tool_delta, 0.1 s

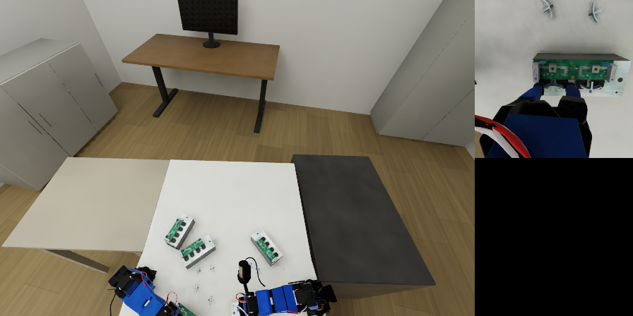R 39 807 32, 1 100 0, 99 -1 12, 31. L -182 807 0, -2 100 1, 88 2 -48, 32. Camera 876, 1 77 64, 100 -1 0

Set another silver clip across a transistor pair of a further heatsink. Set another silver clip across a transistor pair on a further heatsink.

R513507487501500509500 L502500477498500502499
